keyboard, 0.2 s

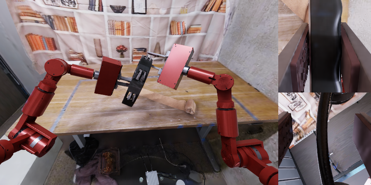R 39 221 515, -78 0 63, -40 78 -49, 42. L -19 326 465, 90 39 19, 39 -92 5, 17. Base. Head 0 39. Camera 512, 0 63 78, 100 0 0

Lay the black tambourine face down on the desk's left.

R> w1 x42 L> x17
